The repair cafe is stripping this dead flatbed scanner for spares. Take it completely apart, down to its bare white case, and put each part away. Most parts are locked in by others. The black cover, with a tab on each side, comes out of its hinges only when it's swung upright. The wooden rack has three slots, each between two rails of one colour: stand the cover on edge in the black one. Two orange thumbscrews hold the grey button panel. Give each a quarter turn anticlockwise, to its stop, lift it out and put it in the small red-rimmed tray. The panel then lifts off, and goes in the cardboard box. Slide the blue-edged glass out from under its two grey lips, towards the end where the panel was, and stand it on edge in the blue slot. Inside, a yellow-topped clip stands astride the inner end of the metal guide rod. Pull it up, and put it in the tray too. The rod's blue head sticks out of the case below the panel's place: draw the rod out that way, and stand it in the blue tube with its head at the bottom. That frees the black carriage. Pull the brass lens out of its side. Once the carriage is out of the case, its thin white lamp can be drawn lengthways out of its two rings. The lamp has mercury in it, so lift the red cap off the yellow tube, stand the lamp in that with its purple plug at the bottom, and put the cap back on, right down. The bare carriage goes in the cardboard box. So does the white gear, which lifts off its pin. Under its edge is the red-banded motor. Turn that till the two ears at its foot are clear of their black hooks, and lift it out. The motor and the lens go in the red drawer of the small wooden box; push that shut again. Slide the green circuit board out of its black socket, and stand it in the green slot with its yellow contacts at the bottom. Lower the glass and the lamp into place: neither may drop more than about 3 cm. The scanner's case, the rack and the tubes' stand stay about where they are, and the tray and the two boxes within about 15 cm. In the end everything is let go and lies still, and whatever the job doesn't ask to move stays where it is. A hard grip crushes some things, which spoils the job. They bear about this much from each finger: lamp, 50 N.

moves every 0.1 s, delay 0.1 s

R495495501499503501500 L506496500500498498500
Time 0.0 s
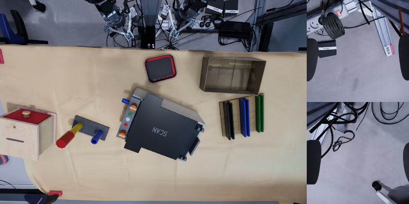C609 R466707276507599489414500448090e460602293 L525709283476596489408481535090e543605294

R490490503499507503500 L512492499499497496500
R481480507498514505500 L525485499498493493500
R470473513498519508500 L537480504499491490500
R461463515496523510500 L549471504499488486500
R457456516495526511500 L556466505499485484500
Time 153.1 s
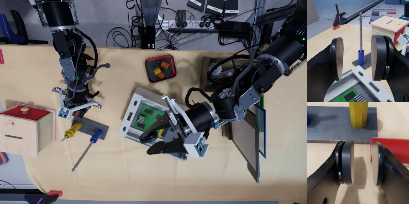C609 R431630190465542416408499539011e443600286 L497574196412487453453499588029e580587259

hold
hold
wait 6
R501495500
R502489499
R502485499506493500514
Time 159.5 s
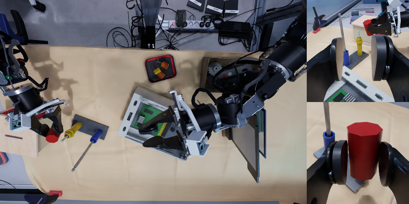C609 R427600186521513403404486477033e405569282 L495574202405488471471501596029e582584257

R503481484482511486490
R501493483489507491490
R500498483495503496490
R499501485
R500501487
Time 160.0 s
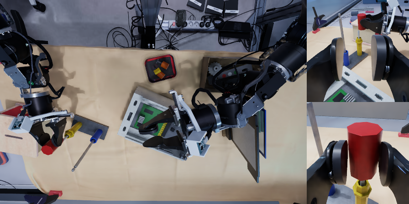C609 R428594179509490401400499491033e413579280 L495574202405487471471500596029e582584257

R501502493
R501501497
hold
hold
hold
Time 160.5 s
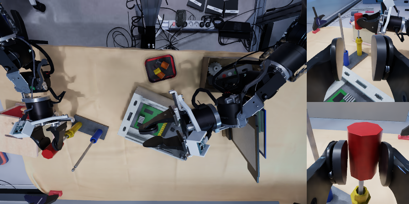C609 R427594177509490401400499491033e414581277 L495574202405487471471500596029e582584257

hold
R501505500
R501509499
R501513499
R501514499
R501513500
R501512500
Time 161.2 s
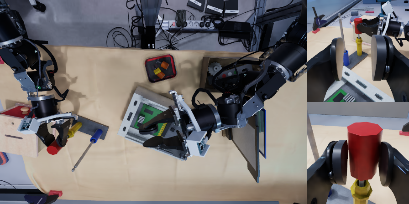C609 R428600176509490401400499491033e416583276 L495574202405487471471500596029e582584257

R500509500
R500508500
R501504500
hold
hold
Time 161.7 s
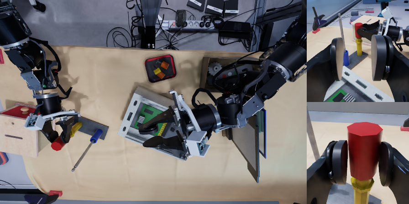C609 R428604176509491401400499491033e418584276 L495574202405487471471500596029e582584257

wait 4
R499503500
R499505499
R499508499
R500508500
R500509500
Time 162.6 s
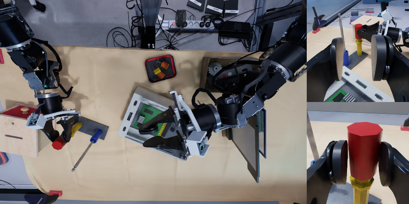C609 R427606176509490401400499491033e419585275 L495574202405487471471500596029e582584257

R501509500
R500509500
R500508500
R500505500
R500503500
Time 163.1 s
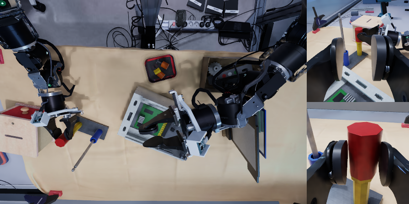C609 R428609176509490401400499491033e421586274 L495574202405487471471500596029e582584257

R500502500
R501502500
R500502501
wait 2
R500501500500500500518 L507501501498497497500
R500501500500500500518 L514502501496494495500
R500501500500500500516 L530504505491487488500
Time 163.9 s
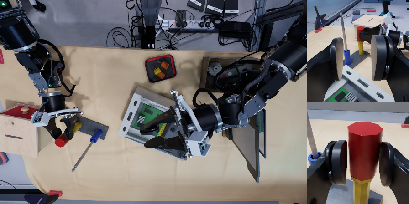C609 R428609176509489401400499491041e421586274 L497574202406489469469502595029e584583259

L543508507488482483500
R500499507 L555510510486479480500
R499497514 L560513510485476478500
R497495525 L562514512485476476500
R493494533 L561515514486477476500
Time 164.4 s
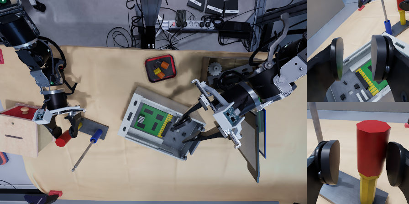C609 R430609179510489401401500490050e420586276 L519576203421503438444537574029e598574273

R515495526509496503500 L556514514488478478500
R537497516516491506500 L551514515489480479500
R555493506518485507500 L536512512493487485500
R560493501520484507500 L523510509497492490500
R563489499518484506493 L511505505499496495500
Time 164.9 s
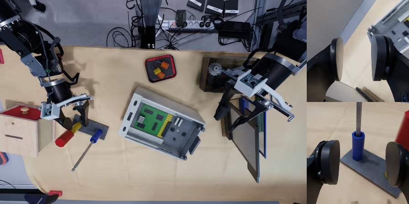C609 R444609188522514404403497477050e414581283 L543580207448508415440568542029e607559286

R563481497515484504493 L503503504
R560484499517482507490 L499500502
R557485498517480510494e510499458 Le499504504
R550488498517478514495e513496452 L499499501e498505505
R545490497516477515500 L499500502
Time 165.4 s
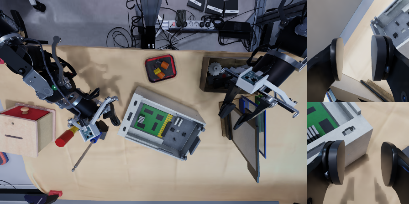C609 R472608190543552426415496447038e415578268 L545581208451509413442571541029e607557288

R537492496516476517500 L498501502
R532495495516477519500
R531496495515477519500
R533496496515476518500
R527496495512482514500
